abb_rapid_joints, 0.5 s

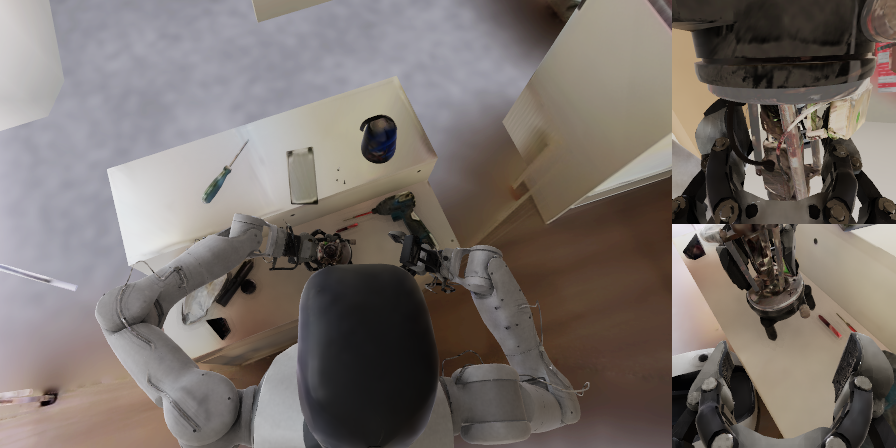R joints -91 -45 87 -119 -36 -49 36, 346 -113 167, 29 90 -33, 95 -31 0, 94. L joints 19 -44 1 -92 -118 41 -26, 352 5 149, -15 -93 -34, 95 -23 22, 63. Camera 70 16 1243, 32 -1 -95, -4 -100 -1
T_ROB_R: MoveAbsJ [-91.0,-45.5,86.8,-119.0,-35.9,-48.6,36.0], vmax, fine, tool0;
T_ROB_R: g_MoveTo 93.6;
T_ROB_L: MoveAbsJ [19.4,-44.2,0.6,-91.7,-117.5,40.7,-25.8], vmax, fine, tool0;
T_ROB_L: g_MoveTo 62.5;

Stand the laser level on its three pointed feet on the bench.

T_ROB_R: MoveAbsJ [-88.4,-40.4,81.7,-118.5,-35.9,-47.1,31.7], vmax, fine, tool0;
T_ROB_R: g_MoveTo 92.7;
T_ROB_L: MoveAbsJ [18.5,-45.0,2.0,-91.7,-132.2,40.8,-16.1], vmax, fine, tool0;
T_ROB_L: g_MoveTo 21.3;
